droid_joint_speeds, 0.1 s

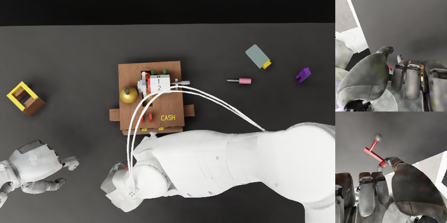R joints 105 -2 -45 90 -132 -9 21, 296 69 82, 22 -7 -97, 28 -95 13, 13, tips -46 -81 192, -43 -102 191, -23 -75 100, -5 -78 94, 15 -85 83. L joints 111 -54 -66 92 -99 -28 19, 351 236 74, -12 -22 -97, 78 -62 4, 24, tips -41 81 195, -40 112 194, -17 77 102, 2 78 96, 21 80 84. Camera 260 -6 1026, 23 -3 -97, -11 -99 0

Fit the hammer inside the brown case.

[0.02, 0.01, -0.01, 0.02, 0.00, 0.01, 0.01, 1.00, 0.000, 0.000, 0.000, 0.000, 0.000, 0.000, 0.000, 0.000, 0.000, 0.000, 0.000, 0.000, 0.000, 0.000, 0.000, 0.00, 0.00, 0.00, 0.00, 0.00, 0.00, 0.00, 0.73, 0.000, 0.000, 0.000, 0.000, 0.000, 0.000, 0.000, 0.000, 0.000, 0.000, 0.000, 0.000, 0.000, 0.000, 0.000]
